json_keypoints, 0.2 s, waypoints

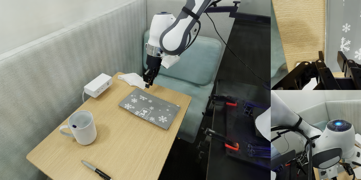R 496 -145 59, 4 19 -98, 20 96 19, 31. Camera 308 478 604, 29 -68 -67, -92 -39 0
{"arm": {"points": [490.3, -167.7, 176.8, 490.4, -169.7, 54.1, 500.9, -120.4, 64.1]}}

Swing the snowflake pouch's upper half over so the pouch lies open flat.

{"arm": {"points": [491.4, -172.9, 175.0, 490.6, -173.2, 52.2, 499.9, -123.5, 62.9]}}
